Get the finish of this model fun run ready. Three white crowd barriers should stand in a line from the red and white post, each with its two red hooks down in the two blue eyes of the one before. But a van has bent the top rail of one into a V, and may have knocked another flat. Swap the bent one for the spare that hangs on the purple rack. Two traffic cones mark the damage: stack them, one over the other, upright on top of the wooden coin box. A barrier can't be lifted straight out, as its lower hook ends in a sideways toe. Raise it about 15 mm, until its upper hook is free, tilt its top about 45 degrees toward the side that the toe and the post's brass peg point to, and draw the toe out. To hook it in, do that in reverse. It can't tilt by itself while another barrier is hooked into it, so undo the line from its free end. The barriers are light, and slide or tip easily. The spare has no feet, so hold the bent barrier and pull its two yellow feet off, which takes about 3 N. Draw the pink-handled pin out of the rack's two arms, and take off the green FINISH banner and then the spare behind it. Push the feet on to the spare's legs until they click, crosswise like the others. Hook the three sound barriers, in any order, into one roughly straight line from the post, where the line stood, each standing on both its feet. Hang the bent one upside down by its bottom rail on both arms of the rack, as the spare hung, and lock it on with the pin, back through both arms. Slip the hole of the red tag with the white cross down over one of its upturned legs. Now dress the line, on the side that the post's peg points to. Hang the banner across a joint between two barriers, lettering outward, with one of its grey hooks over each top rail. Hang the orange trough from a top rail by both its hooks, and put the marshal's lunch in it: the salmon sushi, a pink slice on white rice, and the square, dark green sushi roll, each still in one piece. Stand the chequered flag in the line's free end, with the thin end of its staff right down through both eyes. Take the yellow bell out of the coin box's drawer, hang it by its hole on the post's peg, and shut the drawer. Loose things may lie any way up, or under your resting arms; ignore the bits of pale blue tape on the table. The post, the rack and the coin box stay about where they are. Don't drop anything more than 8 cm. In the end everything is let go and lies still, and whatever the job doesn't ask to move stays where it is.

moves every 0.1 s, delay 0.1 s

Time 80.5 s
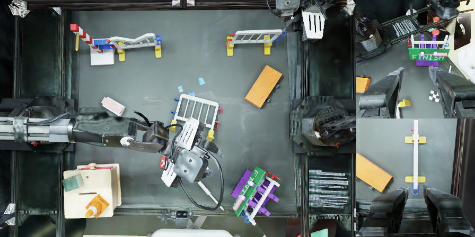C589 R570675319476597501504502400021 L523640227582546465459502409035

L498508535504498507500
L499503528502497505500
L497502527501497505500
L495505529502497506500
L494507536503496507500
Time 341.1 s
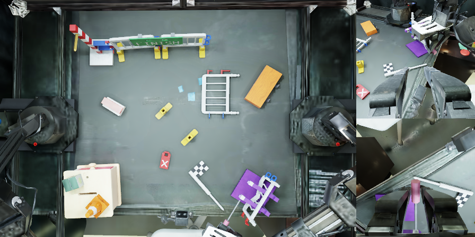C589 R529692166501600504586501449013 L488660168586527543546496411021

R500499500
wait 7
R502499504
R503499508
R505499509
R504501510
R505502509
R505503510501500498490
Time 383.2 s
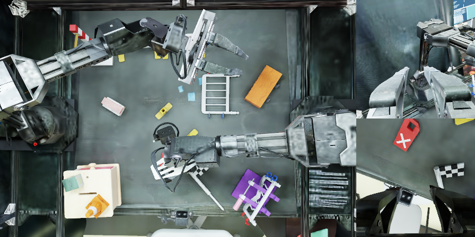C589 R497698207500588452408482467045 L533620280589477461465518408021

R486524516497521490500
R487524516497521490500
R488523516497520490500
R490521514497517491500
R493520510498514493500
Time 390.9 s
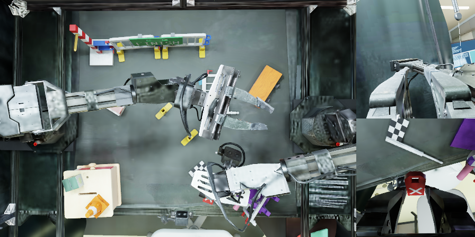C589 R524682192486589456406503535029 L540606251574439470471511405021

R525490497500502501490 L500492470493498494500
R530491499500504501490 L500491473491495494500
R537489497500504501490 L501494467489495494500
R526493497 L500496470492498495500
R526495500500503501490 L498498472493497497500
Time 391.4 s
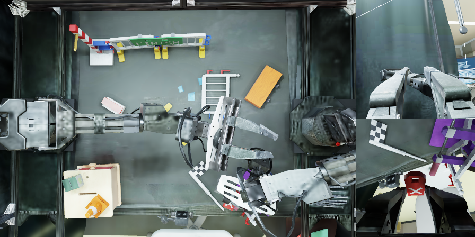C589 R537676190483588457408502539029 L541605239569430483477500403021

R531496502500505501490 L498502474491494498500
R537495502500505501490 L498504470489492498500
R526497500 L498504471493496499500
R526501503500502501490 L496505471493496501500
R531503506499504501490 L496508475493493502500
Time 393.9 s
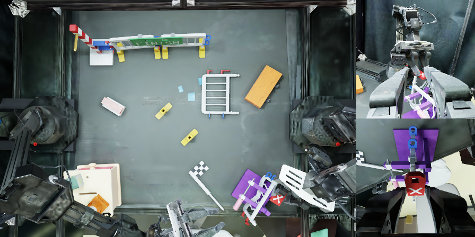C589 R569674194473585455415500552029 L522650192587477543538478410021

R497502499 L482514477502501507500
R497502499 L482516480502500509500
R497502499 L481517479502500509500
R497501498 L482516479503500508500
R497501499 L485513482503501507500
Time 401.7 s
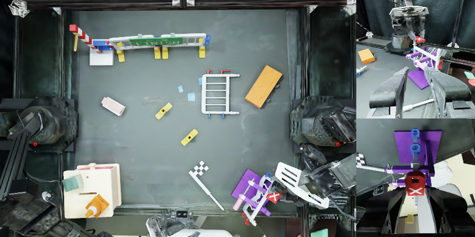C589 R568678195472585455415500553029 L509665179590497544544495410021

R502513502
R501510501
R501507501
R502503500500500499490
R501499499500500501490
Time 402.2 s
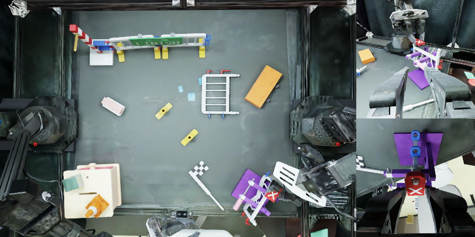C589 R567681195472585455415500553029 L509664179590497544544494410021

R501499499
hold
hold
hold
hold
hold
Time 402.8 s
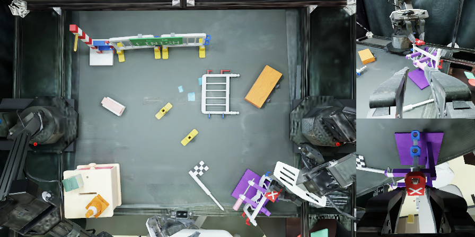C589 R567680195471585455416500554029 L509664179590497544544494410021

hold
hold
hold
R501505501
R501508503500500498490
R502511503
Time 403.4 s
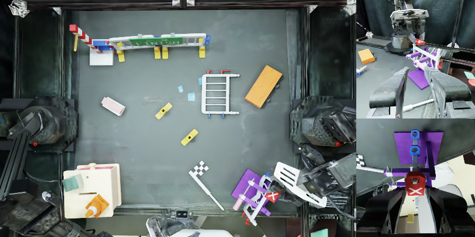C589 R568681194471584455415500553029 L509664179590497544544494410021

R501512504501499498490
R500512504
R499509504501500499516
R500506503501501499516
R500505503501501499513
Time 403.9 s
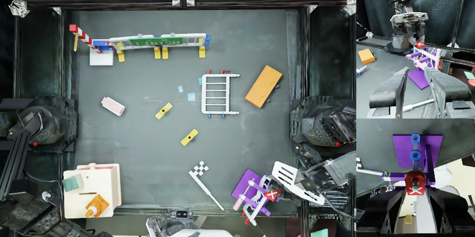C589 R568683195473585454414500552036 L508664179590497544544494410021

R500505503
R501505503
R501505503
R501504503
R499501502500500499500
R498497500499500500500
R499498501
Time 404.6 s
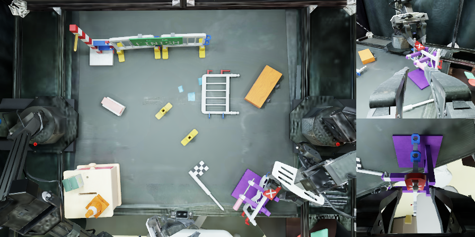C589 R568683195473585454414501552043 L508664179590497544544494410021

R498498501
R498498501
R498499501
R498499501
R498499501
R498499501
R498499501
R498499501
R498499501
R498499500
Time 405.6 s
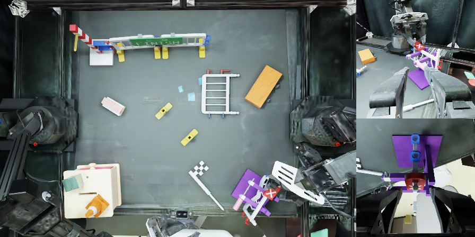C589 R568683195473585454414501552043 L508664179590497544544494410021

hold
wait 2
R501488504 L516490501497504497500
R503478508500501501500 L531480501494509495500
R504476510 L541476504494512495500
R505479510 L544477508495513495500
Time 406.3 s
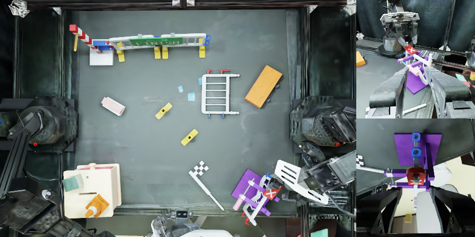C589 R569679196472584454414500552043 L514661177593496537536490407021

R504483509 L539483506496512496500
R503490506 L537484506497513497500
R501495503 L538483506497515498500
R500498501 L533484508498513499500
R500499500 L534485514499514501500
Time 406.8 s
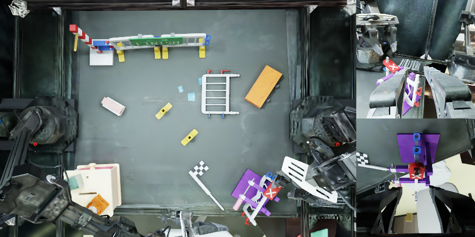C589 R570674199472584454415500552043 L531655179598494517515482403021

R501501500500499500500 L535486515500516502500
R501502500 L527488514500512502500
R501502500 L525495522502511505500
L525500525503514508500
R501502501 L518500520503510506500
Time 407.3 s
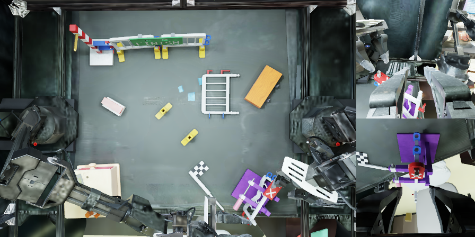C589 R570674199472584454414500551043 L544651184600500495495482402021

R501502501 L517509528504507508500
R501502501 L514517526504508510500
R502502501 L513518524504508510500
R501503501 L511520531504505511500
R501503501 L509524534505504513500
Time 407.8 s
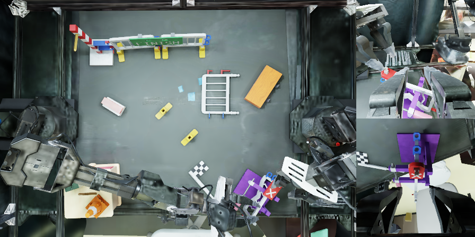C589 R570674199472584454414500551043 L551658194597515481483486402021

R501503501 L507522530504504512500
R501502500 L504522531503503512500
R501502501 L501525533503502512500
R502503501 L499526535504501513500
R501502501 L499520527503500510500
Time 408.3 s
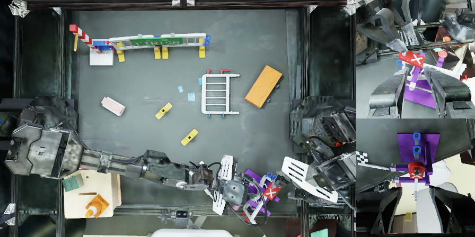C589 R570673199472584453414500551043 L552668206591534476479488403021

R502503501 L497523530504499511500
R501503501 L494525531505499512500
R501503501 L493526536505499512500
R502503501 L492527540504498513500
R501502501 L489528541503497514500
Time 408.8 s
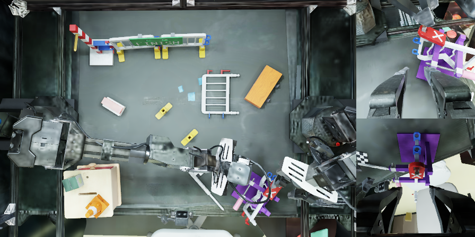C589 R570673199472584453414500551043 L550677218584550479480491402021

R501502501 L487528539504497514500
R501502501 L485527539503497514500
R501502501 L484527539503496515500
R502503501 L482526539503496515500
R501502501 L481524538503496514500
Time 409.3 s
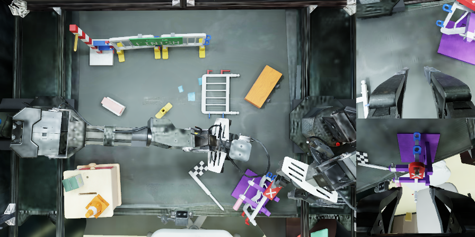C589 R570673199472584453414500551043 L545687233573567484485494401021

R502503501 L480523539503495514500
R502503501 L479523538502494514500
R501502501 L478521538502494513500
R501502501 L478520536502494513500
R501503501 L479518532502494512500
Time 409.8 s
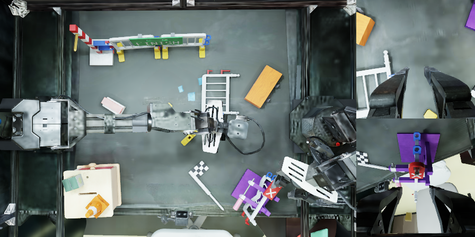C589 R570673199472584453414500551043 L537694248559580492492497400021

R502503501 L483514525501495509500
R502503501 L486513521501496508500
R501502501 L487511517500497507500
R502502501 L488510515500497506500
R501502501 L490509514500497505500
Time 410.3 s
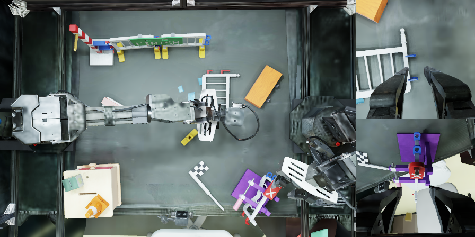C589 R570673199472584453414500551043 L531698257550587498496499400021

R501502500 L491509512499497504500
R502503501 L492508511499497504500
R501503501 L492508510499497504500
R501503501 L493508507499497503500
R501502501 L495507505499497502500
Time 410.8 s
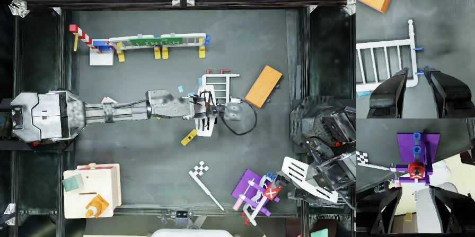C589 R570673199472584453414500551043 L529699260546589499498500400021

R501503501 L494509502499498503500
R502503501 L493508500499499503500
R501502501 L493508500
R501502501 L494507500
R501503501 L495506501
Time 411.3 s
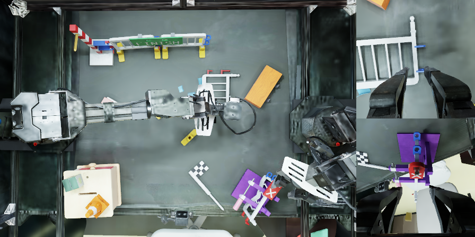C589 R570673199472584453414500551043 L528700260545589500498501400021

R501502500 L496506500
R502503501 L496505500
R502503501 L496505500
R501503501 L496505500
R501502501 L496505500
R501503501 L497505501
R501502500 L497505501
R502503501 L497504500
R501502501 L497504501
R502503501 L497504500
R501502501 L497505500
R501503501 L497504500
R502503501 L497504500
R502503501 L498504501
R501502501 L498503501
R501503501 L499502501
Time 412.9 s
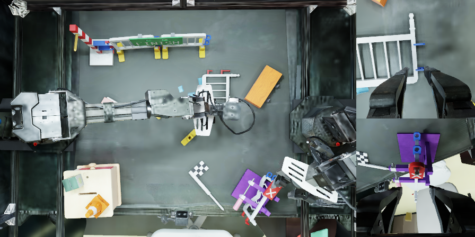C589 R570673199472584453414500551043 L527701260544590500499500400021

R502503501 L499502501
R501502501 L499502501
R501502501 L499502501
R502503501 L499501501
R501502501 L499501501
R502503501 L499503502
R501502500 L505509503499499499500
R501502501 L510516504
R501502500 L512523502
R502503501 L514524498
R494496501503495503489 L512521498
R487489501506489507489 L511516498
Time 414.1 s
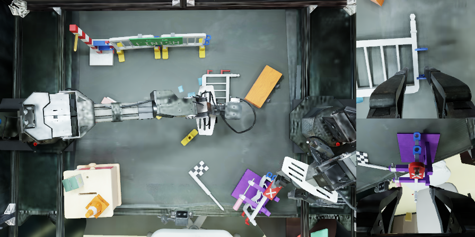C589 R570673199472584454414499551041 L530707260544590499500499400021

R481484502508486509493 L508511499
R480482503509484510500 L505506499
R481482503509483511500 L502504499
R481483503509484510500 L499506501
R481485503510484510500 L500505500500500500479
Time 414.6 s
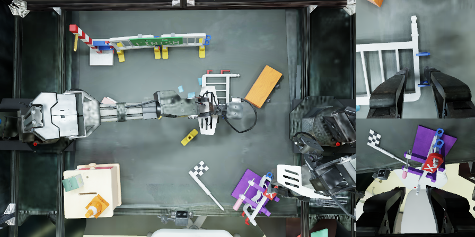C589 R562667200470585457406480527033 L531710261545589499500499400021

R481486504510484510500 L499506500500500501479
R484489504509486509500 L500493499500500500491
R487493504507489507500 L501484499500500500493
R490495502505492505500 L503476498500500499493
R492496502504494504500 L506472498500500497493
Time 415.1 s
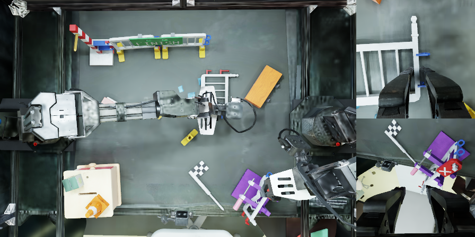C589 R556663202468586461406466503033 L530709260543590499501499400008

R493496502503495504500 L507472498500500496493
R495496502502497503500 L507478498500500497493
R494497502503496503500 L504481498499497497493
R493497502504495504500 L502483499497495497493
R492497502504494504500 L500483500497494498493
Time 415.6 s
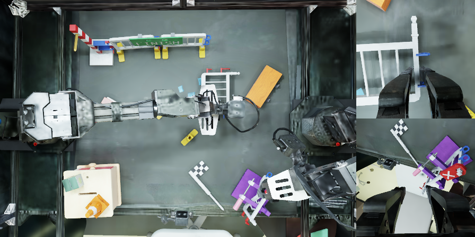C589 R553662203467586462408462494033 L531702261545589499503498400008

R492497502504494504500 L497487499496494499493
R492496502504494504500 L496490500496494500493
R492496502503495504500 L496491500496494500493
R494497501502497503500 L497494501498496500493
R496497502 L499495502
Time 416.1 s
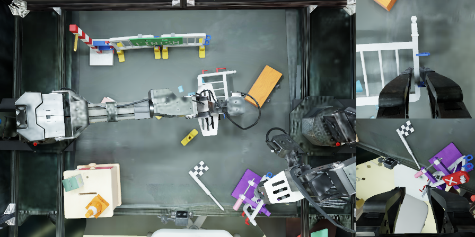C589 R551661204466587464410459484033 L529698260545589499512492401008

R497497501 L499497502
R498497501 L499497502
R498497501 L499497502
R498498501 L500497502
R498498501 L500497502
R498497500 L500498502
R498497501 L500498502
R498498501 L500498502
R498498500 L500498502
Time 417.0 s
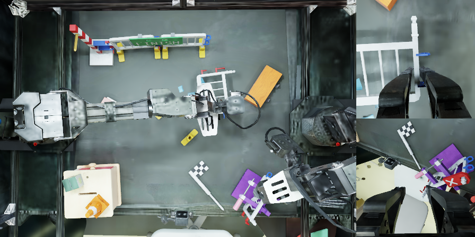C589 R550661204466587464411458484033 L529698260546589499513492401008

R498497500
R498497500
R498498501
R498497500
R498498500
R498497500
R498497500
R498497500
R498497500
R498497500
R498498501
R498497500
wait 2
R493499503504493504500 L496495500496492500493
R487499504508487507500 L491491501492485500493
R483500506511484508500 L489486500490482500493
R482500507511484509500 L489484500489481499493
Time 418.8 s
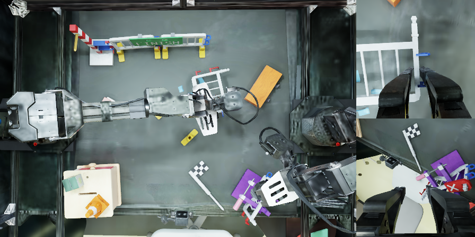C589 R547661205465587466415455471033 L527696260546589499525486404008

R483500507511483509500 L488484497488481500493
R482499507511483509500 L489484497488481500493
R482499508512483508500 L488486496488482500493
R482499508512484508500 L488486497489482500493
R483500508512484508500 L488487497488482500493
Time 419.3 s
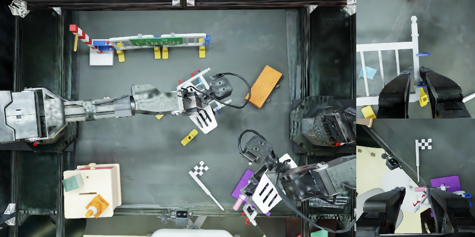C589 R539661209462588472434453441033 L521688260547588497552470420008

R482500508512483508500 L488487496488482500493
R483499508512483507500 L488488497488482501493
R482499509512484507500 L488489497488482501493
R483499509512484507500 L487490497488482501493
R483499510512483507500 L487490496488482501493
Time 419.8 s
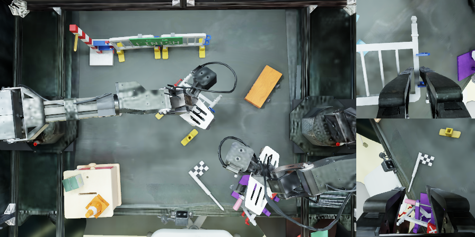C589 R531662212460589479458462418033 L515682258549587496572457446008

R483499510512483507500 L488490496488482501493
R482498510512484507500 L488491496488482502493
R483499510512484506500 L487493497487482502493
R483499510513483506500 L486493497487482502493
R483498511513483506500 L486494497487482502493
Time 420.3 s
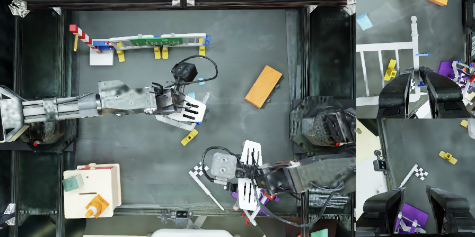C589 R523663216457589485486477404033 L509675256551586494584449480008

R482498511512484506500 L487494496487483502493
R483498511512484505500 L487498496487483502493
R483498511513484505500 L488500497487483503493
R483498511513484505500 L488503497487482503493
R483498511513484505500 L489505497487482503493
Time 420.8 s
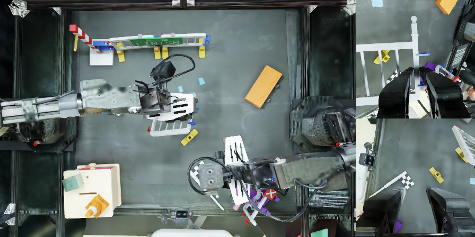C589 R515664220455589492515498401033 L503671254552585492585449515007

R483499512513484505500 L489509497487483502493
R483498512513484505500 L489511496487483503493
R484498512513484504500 L489513498486483503493
R483497512513484504500 L489516497486483503493
R484497512512484503500 L489517498486482503493
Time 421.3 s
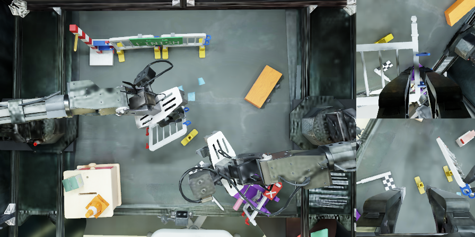C589 R507665225452588499541521411033 L498671252554584489576457548007

R484498512512484503500 L489517498486482503493
R484498513513484503500 L489518498486482504493
R484497512513484503500 L489518499487482503493
R484497513513485503500 L488519499487483504493
R484498513513485503500 L488519499486483504493
